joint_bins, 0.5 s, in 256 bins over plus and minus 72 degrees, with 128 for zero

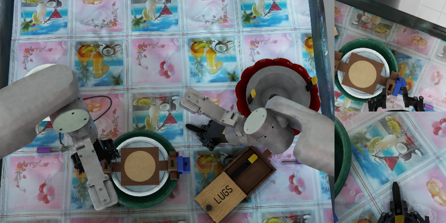R joints 67 46 -96 -101 68 41 1, 412 -77 16, 24 42 -87, 87 -49 0, 14. L joints -107 47 114 -107 -19 -13 -79, 313 158 146, -22 -9 -97, -38 92 0, 30. Camera 130 21 1089, 30 -1 -95, -3 -100 0

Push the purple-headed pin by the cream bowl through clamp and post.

128 128 128 128 128 128 128 101 135 150 144 164 101 117 132 115
